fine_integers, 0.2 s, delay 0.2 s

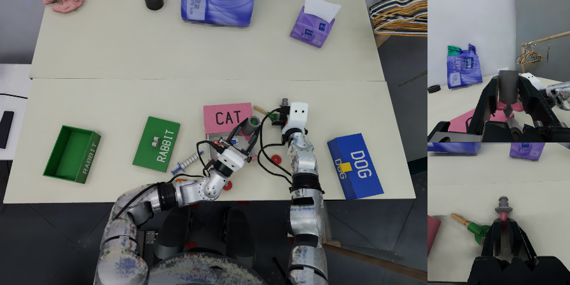R 479 -154 14, 82 13 -56, 15 -99 -1, 11. L 355 -35 166, 88 -38 28, -37 -92 -9, 30. Camera 146 34 691, 27 2 -96, 19 -98 3
47910,-15418,1357,-26977,-2006,-14303,1120,35467,-3487,16628,16881,-4336,23049,3000

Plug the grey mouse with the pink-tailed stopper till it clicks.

47051,-15164,1370,-27102,-1980,-14170,0,35243,-3307,16391,17109,-5028,22493,0
